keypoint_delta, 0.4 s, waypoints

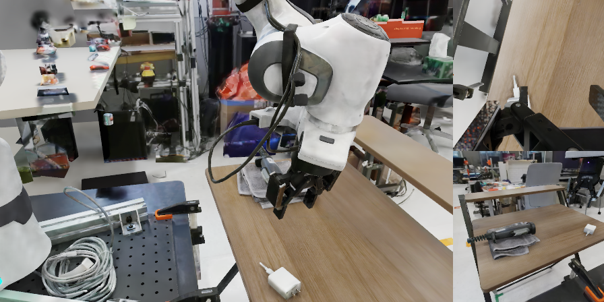R 126 383 530, -15 97 21, 87 3 49, 68. Camera 497, 0 44 90, 100 0 0

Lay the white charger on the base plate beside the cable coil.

R499544408499498506480493520
